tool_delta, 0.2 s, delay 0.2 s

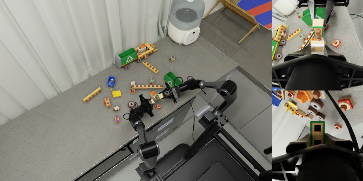R 183 1177 684, -88 40 -25, 44 48 -76, 31. L 99 1158 617, 45 52 72, 48 54 -69, 30. Camera 1302, 0 85 52, 100 0 0

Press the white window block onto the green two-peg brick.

R498499498501500500469 L495499498502498499470
